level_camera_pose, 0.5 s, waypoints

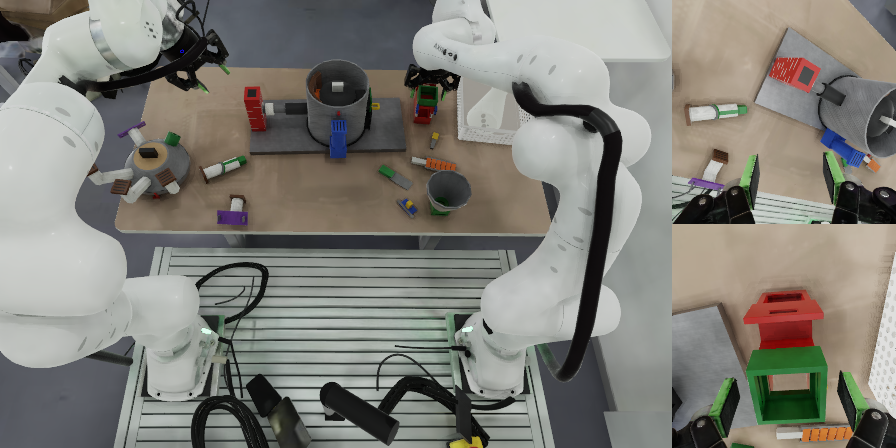R 286 924 851, 0 100 -1, 100 0 -10, 82. L -264 707 696, 28 93 23, 78 -36 51, 56. Camera 1009, 2 91 43, 100 -2 0
R571731463500600499600500490082 L434677424528593523578464551056

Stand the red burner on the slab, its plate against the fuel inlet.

R572731463500600500600500491027
